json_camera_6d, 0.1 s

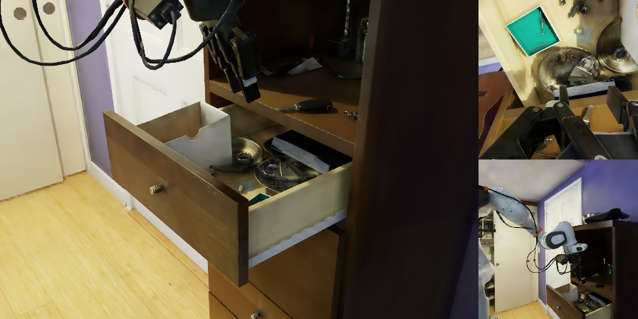R 8 -101 710, 30 80 52, -41 -38 83, 43. Camera 513, 0 -89 -46
{"arm": {"position": [0.008, -0.101, 0.710], "rotation": [-0.861, 0.463, -0.212, -0.409, -0.380, 0.829], "gripper": 0.043}}

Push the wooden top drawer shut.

{"arm": {"position": [-0.035, -0.090, 0.691], "rotation": [-0.847, 0.441, -0.297, -0.476, -0.381, 0.792], "gripper": 0.043}}
